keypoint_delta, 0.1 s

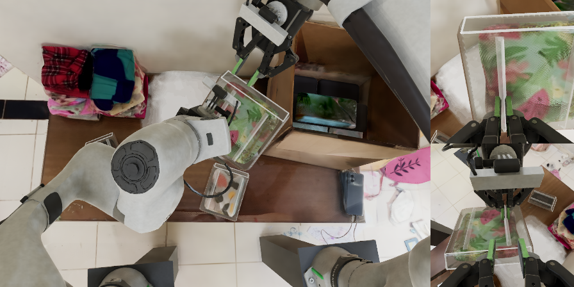R 90 568 270, -41 77 -49, -77 -1 63, 36. L 28 683 198, 33 84 43, 80 -1 -60, 10. Camera 1129, 5 98 21, 100 -5 0

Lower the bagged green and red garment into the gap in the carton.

R500499499503501498496501503 L499480497497499506514498496
